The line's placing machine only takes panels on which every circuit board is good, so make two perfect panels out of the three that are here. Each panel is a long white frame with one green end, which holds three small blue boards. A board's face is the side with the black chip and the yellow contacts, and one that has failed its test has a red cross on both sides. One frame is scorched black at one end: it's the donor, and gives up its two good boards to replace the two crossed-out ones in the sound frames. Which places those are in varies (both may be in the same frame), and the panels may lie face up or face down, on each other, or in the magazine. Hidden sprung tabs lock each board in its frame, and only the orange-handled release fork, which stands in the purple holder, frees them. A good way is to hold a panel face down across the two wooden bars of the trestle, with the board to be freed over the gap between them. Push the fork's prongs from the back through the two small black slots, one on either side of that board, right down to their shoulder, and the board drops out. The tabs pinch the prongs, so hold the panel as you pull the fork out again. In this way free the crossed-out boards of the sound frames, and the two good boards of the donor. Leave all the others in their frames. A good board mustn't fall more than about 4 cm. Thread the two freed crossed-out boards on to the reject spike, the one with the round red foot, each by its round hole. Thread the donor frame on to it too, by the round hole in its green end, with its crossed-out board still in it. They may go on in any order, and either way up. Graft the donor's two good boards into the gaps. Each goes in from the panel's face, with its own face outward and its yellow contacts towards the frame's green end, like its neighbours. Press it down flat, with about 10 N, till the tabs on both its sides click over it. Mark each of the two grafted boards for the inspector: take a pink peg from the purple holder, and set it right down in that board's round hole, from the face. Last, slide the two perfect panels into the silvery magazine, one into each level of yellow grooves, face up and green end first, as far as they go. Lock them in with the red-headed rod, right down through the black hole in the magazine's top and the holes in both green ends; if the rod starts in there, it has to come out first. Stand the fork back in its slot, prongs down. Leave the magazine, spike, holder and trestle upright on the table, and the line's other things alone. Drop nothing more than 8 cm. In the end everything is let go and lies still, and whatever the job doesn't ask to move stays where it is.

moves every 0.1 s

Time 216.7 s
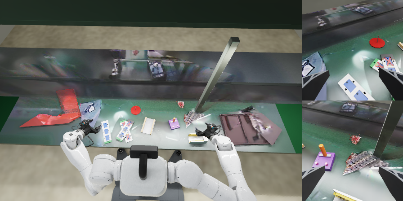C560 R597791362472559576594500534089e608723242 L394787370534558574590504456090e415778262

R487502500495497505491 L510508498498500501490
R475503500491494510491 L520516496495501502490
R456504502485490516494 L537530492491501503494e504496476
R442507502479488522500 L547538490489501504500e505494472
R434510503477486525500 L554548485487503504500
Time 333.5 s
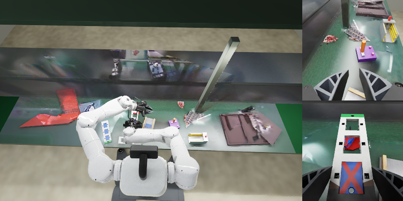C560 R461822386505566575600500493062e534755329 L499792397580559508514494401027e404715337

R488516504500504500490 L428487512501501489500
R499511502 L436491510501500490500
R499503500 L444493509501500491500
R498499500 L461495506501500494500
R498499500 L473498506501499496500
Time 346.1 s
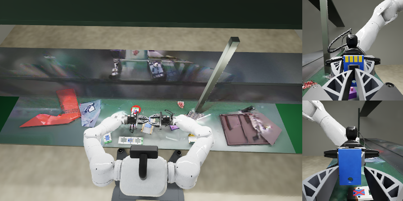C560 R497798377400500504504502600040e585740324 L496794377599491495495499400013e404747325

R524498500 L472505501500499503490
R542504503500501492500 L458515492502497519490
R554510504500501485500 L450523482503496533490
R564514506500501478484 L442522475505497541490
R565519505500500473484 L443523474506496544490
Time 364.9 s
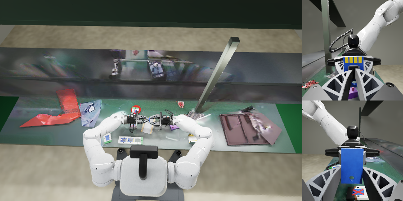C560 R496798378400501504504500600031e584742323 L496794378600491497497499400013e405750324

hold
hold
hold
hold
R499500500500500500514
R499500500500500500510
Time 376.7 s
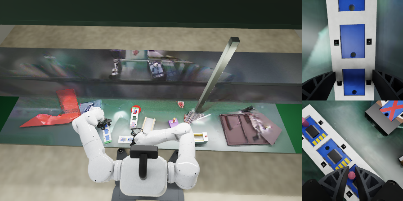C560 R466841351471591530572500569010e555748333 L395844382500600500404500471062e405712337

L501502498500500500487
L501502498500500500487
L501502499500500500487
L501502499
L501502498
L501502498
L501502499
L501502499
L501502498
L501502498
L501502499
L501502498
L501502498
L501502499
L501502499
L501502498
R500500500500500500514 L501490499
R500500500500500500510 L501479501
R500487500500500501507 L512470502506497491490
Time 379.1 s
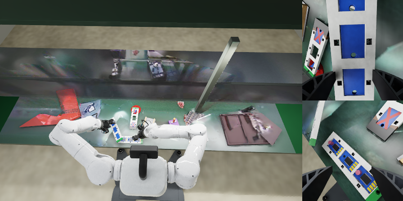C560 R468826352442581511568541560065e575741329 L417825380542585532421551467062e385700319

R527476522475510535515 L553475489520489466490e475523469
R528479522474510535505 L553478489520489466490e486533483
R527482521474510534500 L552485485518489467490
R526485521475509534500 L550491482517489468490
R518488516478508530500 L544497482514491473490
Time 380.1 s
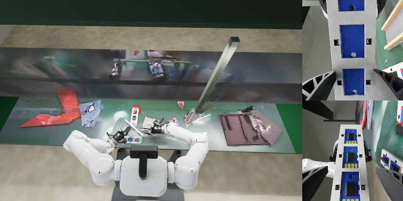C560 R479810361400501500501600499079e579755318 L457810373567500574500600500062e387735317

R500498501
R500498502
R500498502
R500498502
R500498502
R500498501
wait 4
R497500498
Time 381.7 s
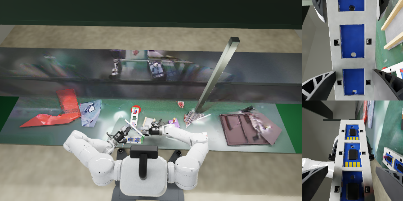C560 R474810358400501500501600499079e579756317 L457810373567500575500600499062e387735316

R494500495
R496500497
R498500498500500501469
R498501498500500501469
R499501499500500500481
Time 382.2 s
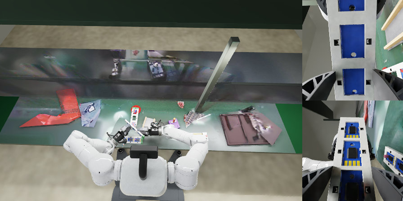C560 R473810357400501500501600499062e579756317 L457810373567500575500600499062e387735317

R499500499500500500487
R499500499500500500487
R499500499500500500487
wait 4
L499500500500500500516
L500500500500500500516
L500500500500500500512
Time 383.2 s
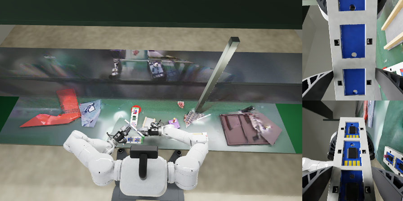C560 R473810356400501500501600499062e579756317 L457810373567500575500600499075e387735316

hold
hold
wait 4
R511500507502499499490 L493500492
R522500515504499498490 L486500484
R529499516518495493490 L489498481490502498500
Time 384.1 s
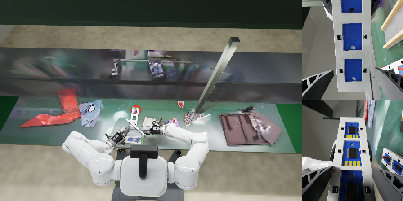C560 R478810359400503497503600506062e580754318 L454810368567502574501600496076e385733314

R530497510531489488490 L498494483481503497500
R529494507537487485490 L510483495472504495500e476457478
R528494505539486485490 L520479501466506494500e477454474
R527496503539486485490 L524472507465506493500
R527496504540486484490 L525473508464506493500
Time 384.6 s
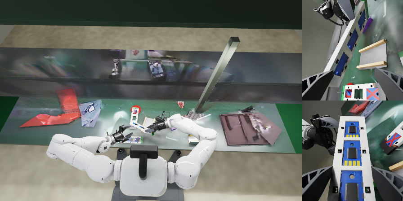C560 R492809361408538487518568571062e590738320 L462807362576538553504578437076e376715306

R527497502540485485490 L526473508464506492500
R525499501539485485490 L527475508464507492500
R523502500534488486490 L529479507465508493500
R520500500530489489490 L528483506465509494500
R514500499521492492490 L526493503469508494500
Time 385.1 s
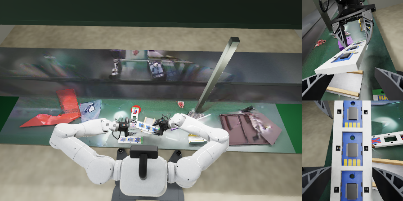C560 R504810362423564500507509599062e599726315 L475799363586550510501518402076e383705317

R509500500513495495490 L524502503474506495500
R504500500506498498490 L517513499485504498500
R503499502 L510518499495502500500
R501499502 L504512497
R501499502 L502504498
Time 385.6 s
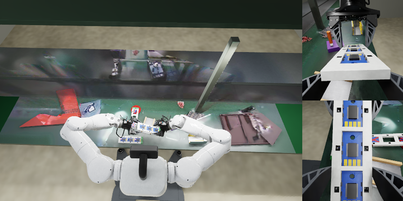C560 R505810362425566502504501600062e601725313 L481803363587548497497499400076e392708327

R501499502
R501499502
R501499502
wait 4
L502498500500500506500
L503497500500500511500
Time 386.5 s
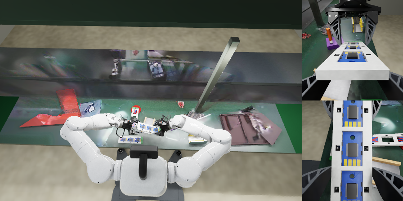C560 R505810362425566503504500600062e601725313 L481804363586552497498498400076e392707327

L506492501502501513500
L505493501502501515500
L506491501501502515500
L506491501501502515500
L506492502502501515500
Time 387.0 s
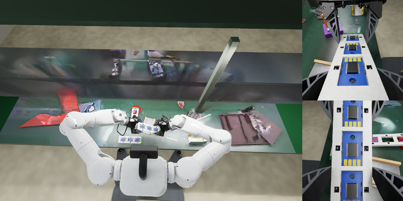C560 R506810362425566503504500600062e601725313 L484802363566575497497498400076e397695329

L507491501502501515500
L506492501501501513500
L506493501501502511500
L503496501501501506500
L502497501
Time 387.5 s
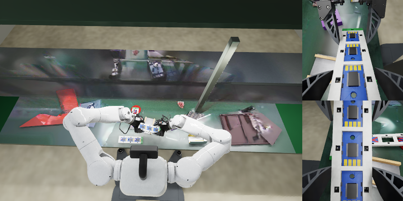C560 R506810362425566503504500600062e601725313 L486799363552585497496499400076e404688332

hold
hold
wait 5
L499500500500500500471
L500500500500500500471
L500500500500500500483
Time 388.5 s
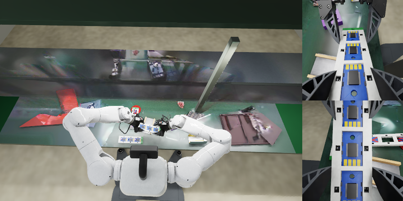C560 R506810362425566503504500600062e601725313 L486799363552585497496499400062e404687332

L500500500500500500487
L500500500500500500487
L500500500500500500487
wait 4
R500500500500500500516
R500500500500500500516
R500500500500500500512
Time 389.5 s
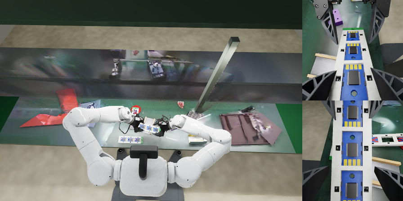C560 R505810362425566503504500600075e601724312 L485799363552585497496499400062e404687332

hold
R507490500
R514480500
R530480499501508501500 L510506498500500497490
R543484497502514501500 L519512496500500494490
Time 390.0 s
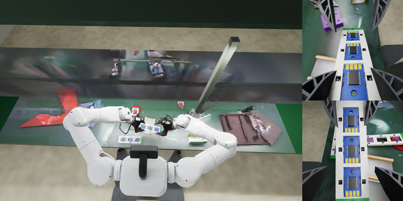C560 R514803362425566508511499599076e606721304 L488800363555584498496500400062e405690333

R559491493501522501460 L533523490499499490490
R565494492502527502460 L544531487499499487490
R570498489502529502471 L548539482498499486490
R571499487502529503490 L549543482498499486490
R571501488501529503500 L549547481498499486490
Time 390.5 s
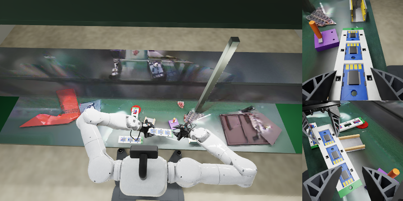C560 R548800358436561546556497583035e615716269 L511816359573568500499501400062e413711340

R572503488501530502500 L549548481499499486490
R571504488502530502500 L546549481498499487490
R571506487502529502500 L545549482498499487490
R571509487501529502500 L542541485499499490490
R572511487501529502500 L539532486498500493490
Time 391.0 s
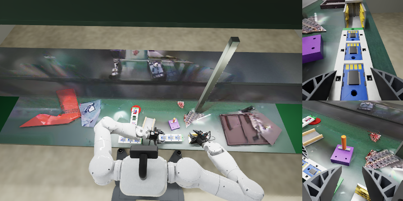C560 R580801354463557573588497547034e611712247 L530836353586552501501501400062e427738341

R570512487501528502500 L531516492499500495490
R569512488502528502500 L523507495
R557514492502523501500 L513501498
R547518494501519501500 L506499500
R526519500500510501500
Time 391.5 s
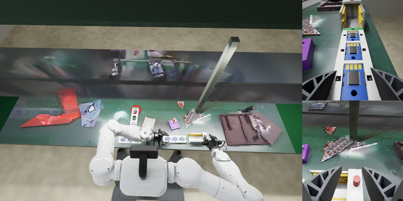C560 R613809349498553585600500502034e610713243 L540840351588548501501500400062e434745339

R510520502499503500500
R502511503
R500505501
hold
hold
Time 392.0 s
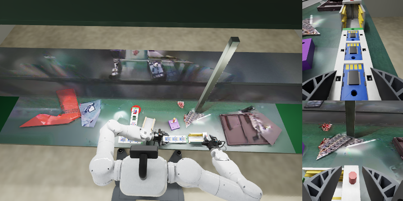C560 R614813349499554584600500501034e611714247 L540840351588548501501500400062e434745338

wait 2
R501506502
R501511504
R500517505
R499520506
R499518505
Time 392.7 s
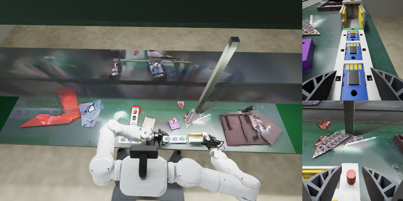C560 R615818352500553585600500500034e613716254 L540840351588548501501500400062e434745338

R499514503
R500509502
R499505501
R500502500500500500472
R500501500500500500472
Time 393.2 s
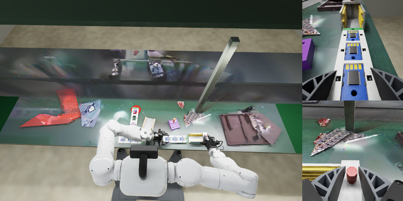C560 R615822353499554584600500501018e614717260 L540840351588548501501500400062e434745338

R500500500500500500485
R500500500500500500493
R500500500500500500493
R500500500500500500493
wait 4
R500489500 L503500500
R500477500 L505500500
R500466501 L506499499
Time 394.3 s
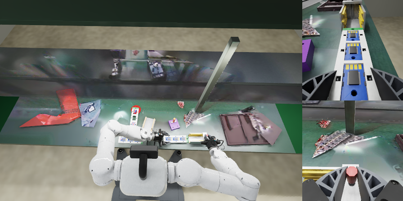C560 R614817353499554584600500501014e613716253 L541840351588548501501500400062e435745338

R500463501 L506500499
R501462501 L506500500
R500462501 L506500500
R500464500501494500490 L509500500
R499466500501489500490 L511500499
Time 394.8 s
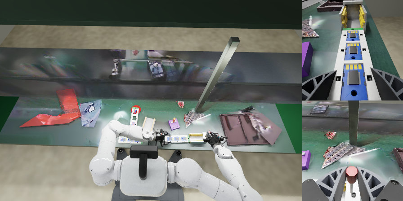C560 R613799353493554584600501507014e608713240 L545840351588548501502500400062e438746338

R503482499500484499490 L517499499
R504496499500480499490 L521500499
R505510499500489499490 L526499499
R504517500 L527499499
R499513499 L522499499
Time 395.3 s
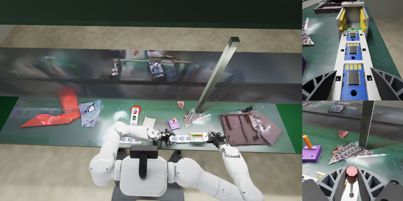C560 R614800353478553582597500526014e610712243 L556840352588548501502500400062e445749337

R500504500 L516500499
L512500499
L511500499
L507500499
L503499498
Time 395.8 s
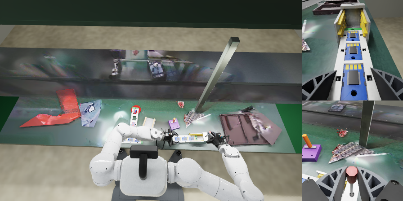C560 R614800353478553582597500526014e610713244 L561840352588548501502500400062e450750335

hold
hold
hold
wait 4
L500500501500500500514
L500500501500500500507
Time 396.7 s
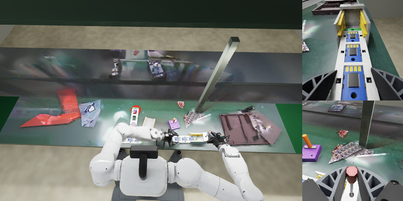C560 R614800353478553582597500526014e610713244 L561840351588548501501499400067e450750335

hold
hold
hold
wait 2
L489502499
L479503499
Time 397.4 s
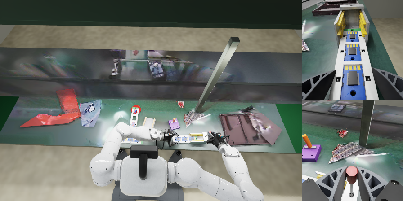C560 R614800353478553582597500526014e610713244 L560839351588547501501499400069e449750336

L467507501
L461507502
L467507501
L477505502
L490501500500501501477
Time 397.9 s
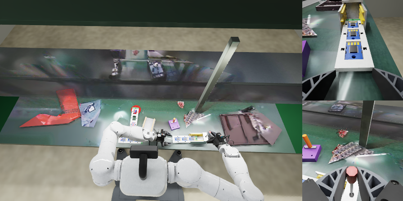C560 R614800353478553582597500526014e610713244 L545842351588548501501499400064e438748337

L496501500500501501477
L499500500500500500487
hold
hold
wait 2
L506500499
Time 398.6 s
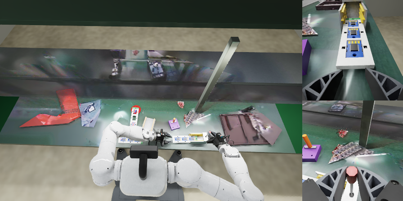C560 R614800353478553582597500526014e610713244 L545842351588548501501499400046e438748337

L512499499
L524497500
L532496500
L536494498
L534495498
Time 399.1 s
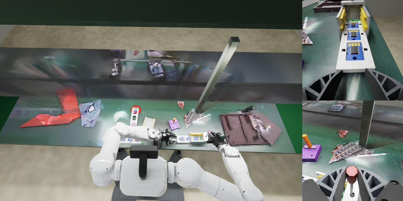C560 R614800353478553582597500526014e610713244 L556841352587549501501500400046e446750336

L525497499
L517498498
L508500499
L503500499
hold
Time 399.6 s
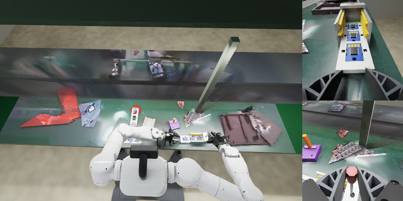C560 R614800353478553582597500526014e610713244 L563840352588548501501500400046e451751334

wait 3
L492495499
L483491499
L467484504
L456479505501500502500
L441482505501500504534
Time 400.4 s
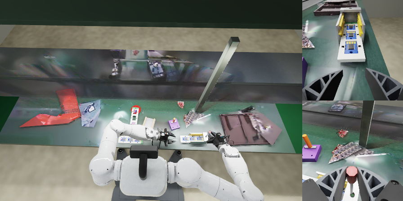C560 R614800353478553582597500526014e610713244 L552835350587549500501498400046e440745339

L432486505501501504534
L426491506501500505521
L427490505501500504500
L428491504501500504500
L427493504501500504500
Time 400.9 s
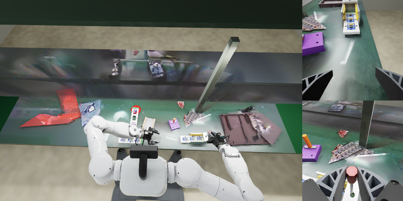C560 R614800353478553582597500526014e610713244 L518829350584555498499499400079e414731339

L427494504501500504500
L427495504501500505500
L428497504501500505500e466476480
L428498504501500504500
L428500503500500504500
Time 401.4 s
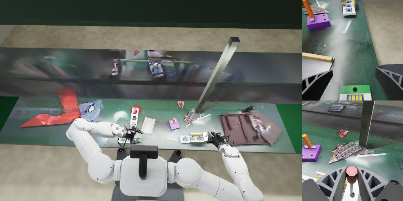C560 R614800353478553582597500526014e610713244 L482828350580560497496499400079e395719330

L427501504501499504500
L429503504501499505500
L430504503501500505500
L442507504501500504500
L452511503500499503500
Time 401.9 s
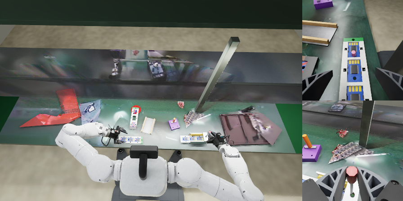C560 R614800353478553582597500526014e610713244 L446830352575566496495500400079e384716319

L475515500
L490519499
L500512498
L500505499
hold
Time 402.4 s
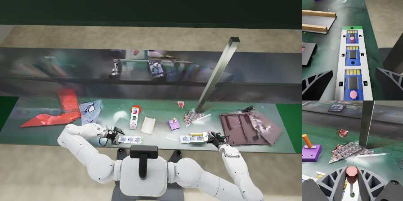C560 R614800353478553582597500526014e610713244 L442835351575566496496499400079e385719320

hold
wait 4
L502505501
L504510501
L505515499
L506517498
